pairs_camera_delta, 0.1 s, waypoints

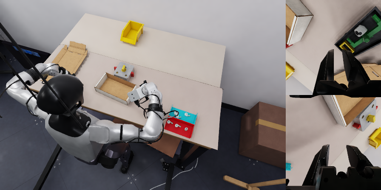R 7 -28 951, -11 -5 99, -42 -90 -9, 33. L -391 -76 1051, 37 33 87, -88 43 21, 15. Camera 937, 0 -50 -86

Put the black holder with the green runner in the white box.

R: position x=+14 y=-2 z=-8 rotation rx=+3.2 ry=+8.0 rz=-28.7 grip=-1 | L: position x=-28 y=+9 z=+2 rotation rx=+5.4 ry=-1.9 rz=+21.0 grip=-1
